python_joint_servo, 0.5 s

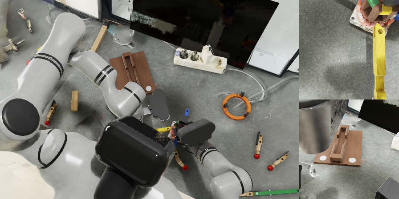R joints 6 103 -130 -115 -151 -50 174, 294 -19 106, 42 56 -71, 80 -60 1, 26. L joints -62 -91 156 109 119 75 129, 198 109 66, 0 1 -100, -78 -62 -1, 12. Camera 2 -65 1013, 32 19 -93, 51 -86 0
right.servo_j([0.099, 1.793, -2.272, -2.005, -2.628, -0.866, 3.035])
right.gripper.move(0.026)
left.servo_j([-1.085, -1.592, 2.730, 1.910, 2.074, 1.304, 2.245])
left.gripper.move(0.012)

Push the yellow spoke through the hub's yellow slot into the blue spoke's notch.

right.gripper.move(0.000)
left.servo_j([-1.106, -1.616, 2.719, 1.881, 2.059, 1.308, 2.250])
left.gripper.move(0.000)
